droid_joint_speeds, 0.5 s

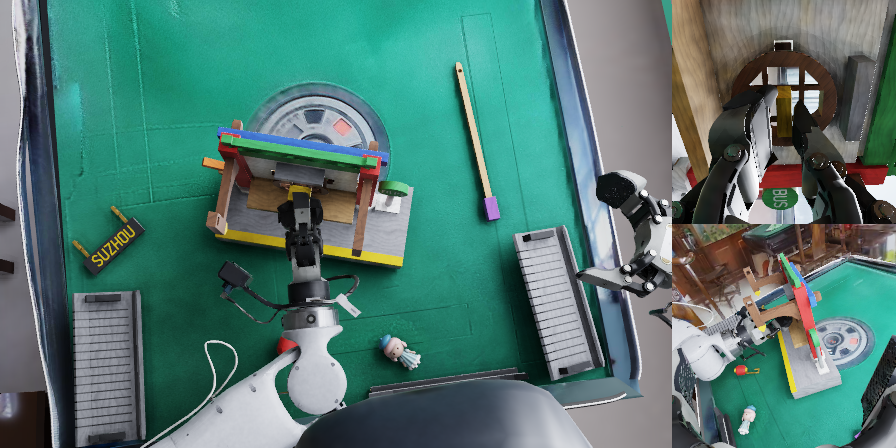R joints -25 15 -1 -116 -24 -48 -34, 323 -263 337, 47 88 1, 85 -45 -27, 120. L joints 70 -70 -20 -92 -16 -15 65, 427 56 154, 100 -3 2, -2 -1 100, 10. Camera 216 33 1147, 17 -2 -98, -13 -99 0

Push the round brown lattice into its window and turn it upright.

[0.00, 0.00, 0.00, 0.00, 0.00, 0.00, 0.00, 0.00, -0.02, -0.02, 0.00, 0.02, -0.01, 0.00, -0.01, 1.00]
